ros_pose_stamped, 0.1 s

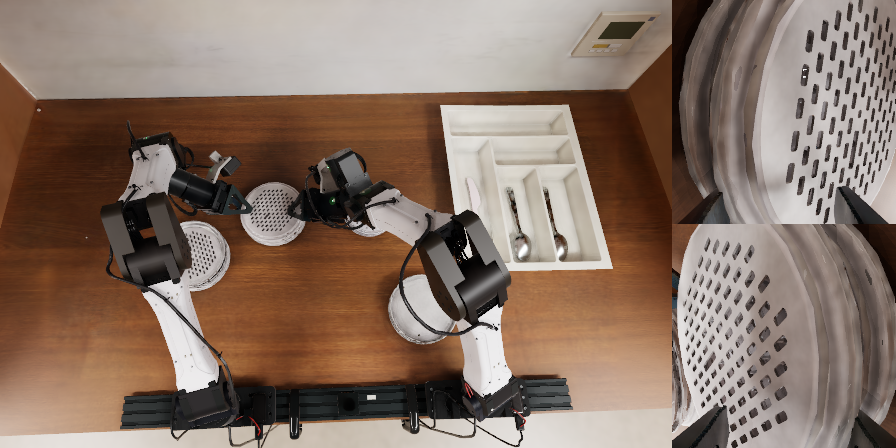R 400 99 55, 11 73 -67, 14 -68 -72, 47. L 414 229 48, -12 -74 -66, -33 -60 73, 42. Camera 35 45 931, 36 -3 -93, -3 -100 2
right_pose: {position: {x: 0.3996, y: 0.0995, z: 0.0545}, orientation: {x: -0.914, y: -0.039, z: -0.079, w: 0.397}}
right_gripper: {position: 0.0471}
left_pose: {position: {x: 0.4143, y: 0.2294, z: 0.0484}, orientation: {x: 0.894, y: -0.180, z: 0.014, w: 0.410}}
left_gripper: {position: 0.0423}

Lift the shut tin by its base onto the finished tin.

right_pose: {position: {x: 0.3934, y: 0.1058, z: 0.0539}, orientation: {x: -0.906, y: -0.055, z: -0.068, w: 0.414}}
right_gripper: {position: 0.0459}
left_pose: {position: {x: 0.4081, y: 0.2160, z: 0.0351}, orientation: {x: 0.883, y: -0.164, z: -0.006, w: 0.440}}
left_gripper: {position: 0.0421}
